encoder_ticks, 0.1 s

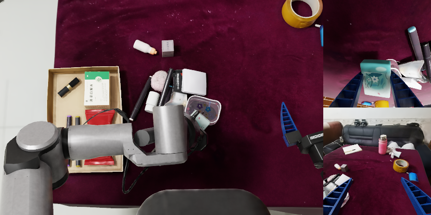R joints 28 -8 -31 -131 98 -50 33, 343 -322 246, 94 24 -26, 25 -97 -1, 102. L joints -58 24 -72 -99 -139 -73 49, 321 -71 64, 22 -24 -95, 71 70 -1, 48. Camera 127 18 1151, 23 -1 -97, -2 -100 0
2366,1958,1691,552,3159,1483,2427,102,1384,2316,1227,923,462,1223,2603,48

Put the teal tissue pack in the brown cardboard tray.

2366,1958,1691,552,3159,1483,2427,102,1371,2365,1278,845,518,1143,2546,3
